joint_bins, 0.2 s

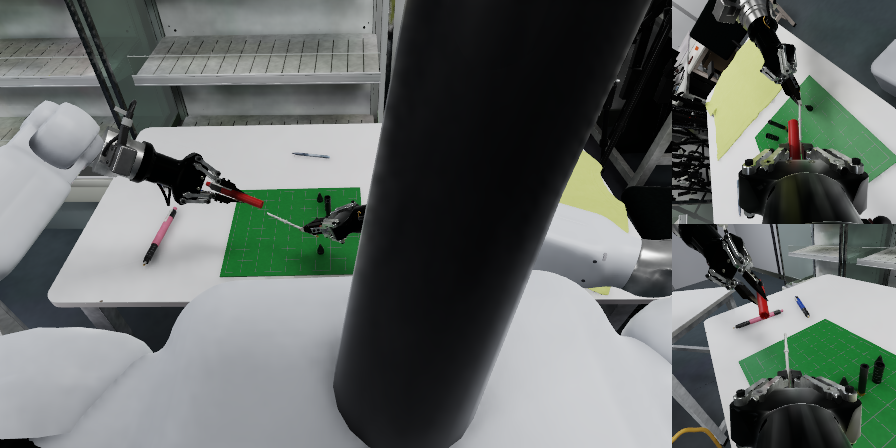R joints -11 46 -40 106 67 -28 -6, 482 95 81, 33 81 -48, 87 -46 -18, 3. L joints 19 -28 5 -89 -14 -31 71, 510 210 144, 20 -75 -63, -64 39 -66, 15. Camera -102 29 688, 70 1 -71, -2 -100 -3

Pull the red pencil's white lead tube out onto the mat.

124 167 121 124 124 107 195 0 128 128 128 128 128 128 128 0
